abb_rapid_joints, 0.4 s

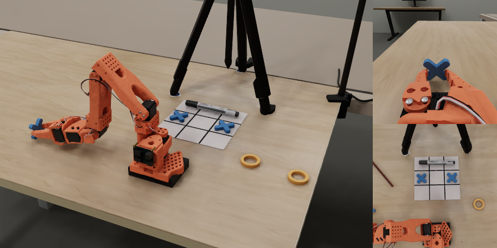R joints -93 47 38 -73 93, -25 299 27, -6 98 -20, 100 6 0, 26. Camera -677 -368 565, 78 36 -51, 42 -91 0
MoveAbsJ [-93.4,47.3,37.6,-72.7,92.7], vmax, fine, tool0;
g_MoveTo 25.7;

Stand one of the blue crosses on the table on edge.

MoveAbsJ [-93.4,52.2,34.8,-74.7,93.0], vmax, fine, tool0;
g_MoveTo 12.6;
